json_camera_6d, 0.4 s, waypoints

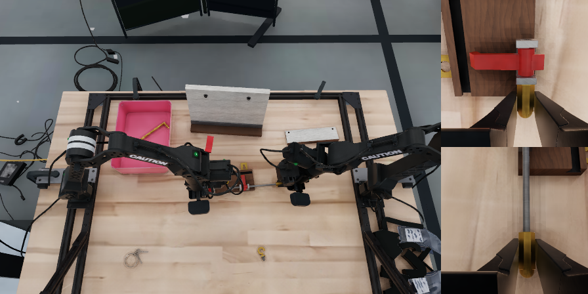R 194 116 1052, -49 40 77, -8 -91 42, 13. L -66 136 1044, 6 41 91, 8 91 -41, 13. Camera 1041, -1 -41 -91
{"right": {"position": [0.194, 0.116, 1.052], "rotation": [-0.867, -0.142, -0.478, -0.082, -0.905, 0.417], "gripper": 0.013}, "left": {"position": [-0.066, 0.136, 1.044], "rotation": [0.995, -0.100, -0.017, 0.084, 0.908, -0.410], "gripper": 0.013}}

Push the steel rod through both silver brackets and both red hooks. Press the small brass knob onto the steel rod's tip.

{"right": {"position": [0.161, 0.118, 1.050], "rotation": [-0.865, -0.147, -0.480, -0.078, -0.905, 0.419], "gripper": 0.000}, "left": {"position": [-0.065, 0.136, 1.044], "rotation": [0.995, -0.100, -0.019, 0.084, 0.909, -0.409], "gripper": 0.000}}
